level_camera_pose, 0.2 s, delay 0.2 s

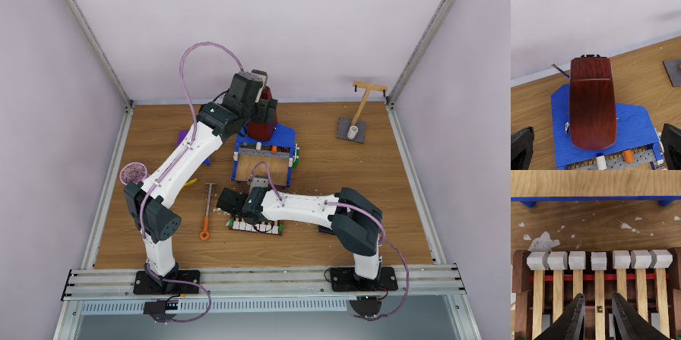R 0 884 376, 6 85 52, 99 1 -13, 18. L 0 633 588, 28 56 78, 94 -1 -33, 89. Camera 968, -1 87 50, 100 1 0
R500721344506585552599501487018 L500658397528556578594499467089

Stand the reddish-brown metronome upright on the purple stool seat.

L500662398525559577595501468089
